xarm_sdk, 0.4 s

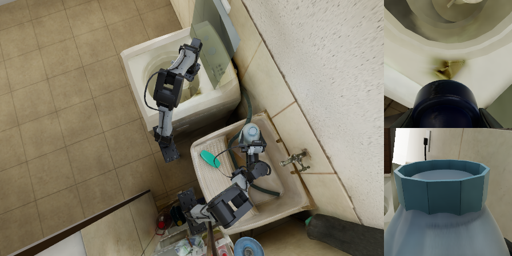R 399 57 330, 39 92 -2, 91 -38 15, 75. L 258 479 227, 1 2 -100, 80 60 2, 45. Camera 80 9 1233, 8 19 -98, 93 -37 0
right.set_servo_cartesian([399.3, 56.9, 329.7, 98.3, -81.0, 149.1])
right.set_gripper_position(653)
left.set_servo_cartesian([258.4, 478.7, 227.3, 178.7, -0.5, 126.8])
left.set_gripper_position(390)

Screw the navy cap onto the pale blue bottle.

right.set_servo_cartesian([395.5, 60.5, 328.1, 91.2, -75.3, 153.9])
right.set_gripper_position(347)
left.set_servo_cartesian([270.2, 427.2, 273.5, 175.6, 0.1, 124.6])
left.set_gripper_position(299)
